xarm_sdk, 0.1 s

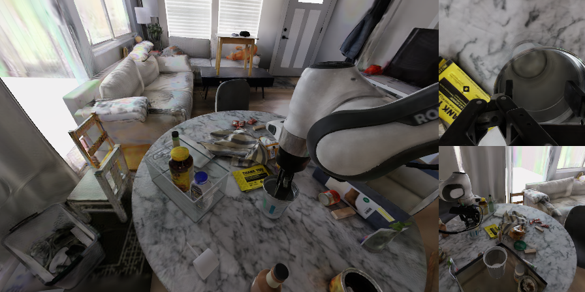R 546 41 111, -2 -1 -100, -47 88 0, 60. Camera 431 387 515, 59 -52 -62, -63 -78 5
arm.set_servo_cartesian([546.1, 41.2, 111.3, -179.9, -1.5, -151.7])
arm.set_gripper_position(577)

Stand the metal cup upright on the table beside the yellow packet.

arm.set_servo_cartesian([548.6, 44.8, 104.3, -180.0, -0.3, -152.2])
arm.set_gripper_position(850)
